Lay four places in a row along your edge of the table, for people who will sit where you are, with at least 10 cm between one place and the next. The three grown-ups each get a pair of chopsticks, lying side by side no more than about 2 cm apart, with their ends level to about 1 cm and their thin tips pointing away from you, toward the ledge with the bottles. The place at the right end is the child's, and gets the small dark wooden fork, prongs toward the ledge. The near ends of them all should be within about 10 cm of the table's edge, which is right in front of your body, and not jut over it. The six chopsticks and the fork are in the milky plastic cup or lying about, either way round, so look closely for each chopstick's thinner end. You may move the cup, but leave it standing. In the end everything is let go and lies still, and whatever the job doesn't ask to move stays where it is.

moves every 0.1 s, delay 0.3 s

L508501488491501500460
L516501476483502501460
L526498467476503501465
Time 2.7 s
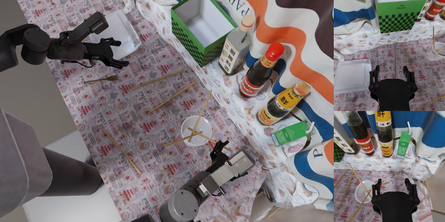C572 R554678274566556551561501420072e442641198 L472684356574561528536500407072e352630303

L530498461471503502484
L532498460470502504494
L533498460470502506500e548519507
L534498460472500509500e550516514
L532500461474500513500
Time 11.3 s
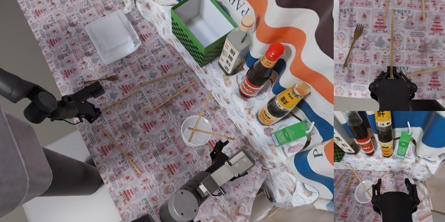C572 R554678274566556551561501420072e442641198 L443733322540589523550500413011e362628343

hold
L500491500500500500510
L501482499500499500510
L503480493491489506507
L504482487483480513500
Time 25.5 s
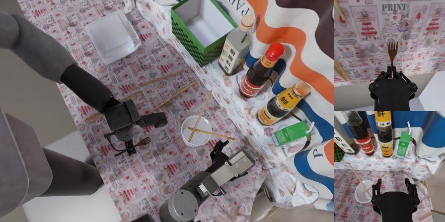C572 R554678274566556551561501420072e442641198 L474723281495598482543487411007e415634338

L506522482
L501522492
L498516499
L498509499
L499504499e505497500
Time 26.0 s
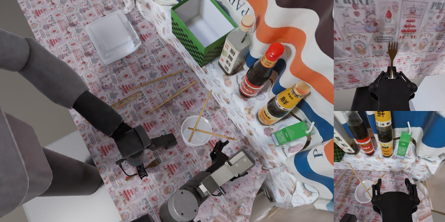C572 R554678274566556551561501420072e442641198 L482730264498598479549482414007e424635323

L499502499e504498501
L501500502501500500514
L501500502501500500507
L501500501
hold
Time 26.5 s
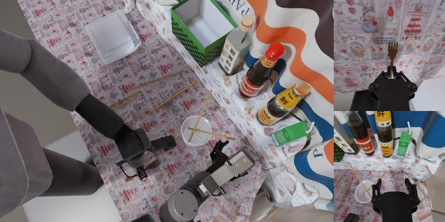C572 R554678274566556551561501420072e442641198 L481733264497598479549483414008e425634322

hold
hold
R495503507495501507460 L500490502500500500508
R490507514491503514460 L500480503500500500508
R490501523491503516466 L504477519502501497506
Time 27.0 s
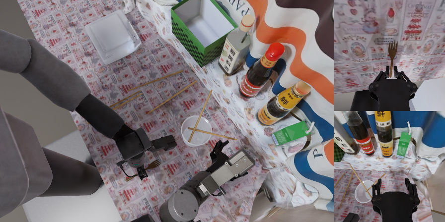C572 R554678274566556551561501420072e443641200 L482733264497598479549483414014e425634323

R489502523490504516485 L506478536503501495500
R490503523489504516495 L508486554505501495500
R488505524489503517500e574489488 L509492561506502494500
R488505522489501516500e586483473 L509496565507502494500
R485510516486499518500e585480479 L508496565506502494500
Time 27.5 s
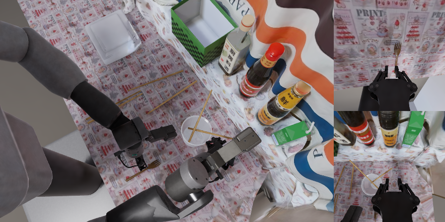C572 R548682281551578535555502416027e451642211 L483725274501599483547485413021e422634332

R478516517486493517500e576478482 L509496565506502494500
R475519516487489514500e567477483 L509496566507502494500
R477518516493483506500e560474469 L509495565507502494500
R483515516500479497500e548472460 L508495565506502495500
R488513514505480492500 L508496564506502495500
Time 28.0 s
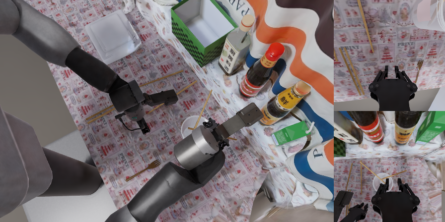C572 R544683293537587532556506417027e469639210 L487723306511599494542490410021e416628349

R487510518508481491500 L508497565507502495500
R488510518508482491500 L505498558507502496500e488492513
R490511516507483491500 L504498552506501497500e489494510
R493512514506485491500 L502499538503500497500
R495512513506487492500 L502499533503501498500
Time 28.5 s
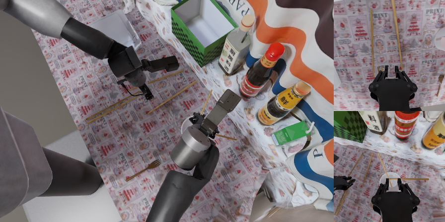C572 R536688303531582549580505440027e488628196 L492721338521598505538497407021e411621360

R497508506503492496500 L502499518
R499504500 L500500507
hold
hold
hold
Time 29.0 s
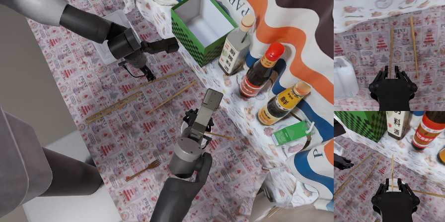C572 R534692309528573563591500458027e491625193 L493720354525596510536501407021e408619364

hold
R503509507 L501511500
R506517514 L502521501
R506520517500500500491 L503525500500499500493
R507519515500501500491 L502525500500499500493
R506515511500501500494 L500520500500500500495
R504512508 L499515500
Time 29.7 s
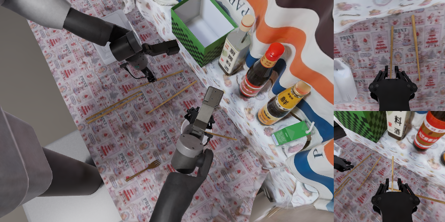C572 R535696312529572563591500459026e492626197 L494725354525596510536501407020e410620362

R503507506 L500510500
R501504504 L500507498
R501501502500499500491 L500505499500500501495
R500501501500499500492 L500504498500500500495
R501500501501500500485 L500502498500500500487
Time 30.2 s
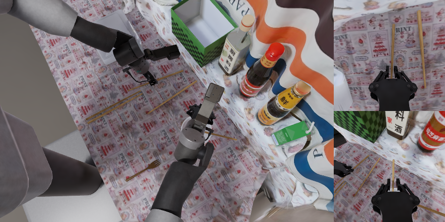C572 R537702317529573562591500458019e492627204 L495733355525596510536501407015e414622358

R500500500501500500489 L500500499500500500489
hold
hold
hold
R501495502 L499494499
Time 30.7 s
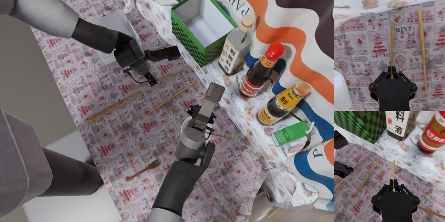C572 R538703318529572563591500459005e492627205 L495734355525596511536501407005e414622358

R502490505 L499488499
R505481510 L500479500
R507474513 L501474501
R508467517 L503482501
R509463518 L503492501e496502500
R510460520 Le497504498
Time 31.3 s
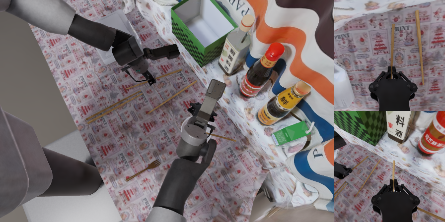C572 R538699319528573563591500459005e493626206 L494728354524597511536501407005e412621360

R510459521e505497515
R509463519e504497515
R508466517
R506480510
R503491505
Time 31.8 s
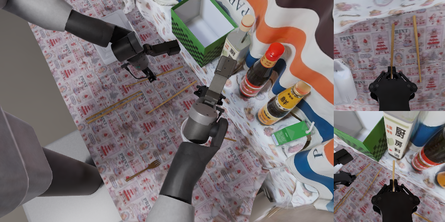C572 R542682327528573562591500459005e496624210 L495725355524596511536501407005e410621361

hold
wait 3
R491503497497500502497 L492495500500514500496
R482506493493499504497 L484489501500528500496
R473507492492498506497 L478486506500533501496
R470507491491498506497 L478486506500533501496
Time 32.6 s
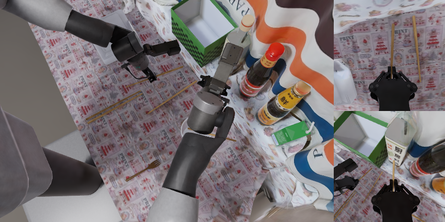C572 R543676330528573562591500459005e498623214 L495725354525596509532501405005e409620362

R465508489490499507497 L478488506501533500496
R462508489489500508497 L477489506501533500496
R460509488489502508497 L476490505500533500496
R459509488489504509497e501499505 L476491506500532500496e492480512
R461514487489505508497 L475494507501532501496e493483509
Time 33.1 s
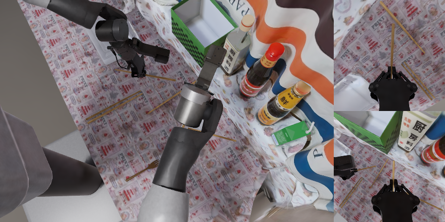C572 R529681324519586548592503460005e494626216 L484719354526596493474500403005e404607373

R464519486489506507497 L475495505501532501496
R462525488491508508497 L475496504500533500496
R467527488492510508497 L475498505500533500496
R469531489492511509497e493504504 L474500507501533501496
R471534490493511508497e500500503 L475500507501532501496
